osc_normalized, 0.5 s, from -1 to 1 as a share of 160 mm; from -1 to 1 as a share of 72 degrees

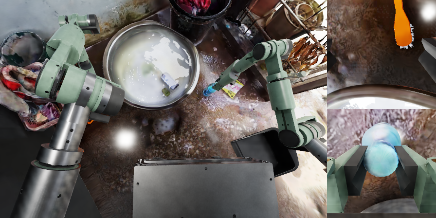R 583 -163 158, 0 1 -100, -87 49 0, 27. L 501 467 188, -43 -2 -90, 77 51 -38, 75. Camera 312 200 896, 17 -8 -98, 0 -100 8

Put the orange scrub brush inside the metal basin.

[0.000, 0.000, 0.000, 0.000, 0.000, 0.000, 1.00, -0.065, 0.021, -0.272, 0.102, -0.165, 0.139, -1.00]
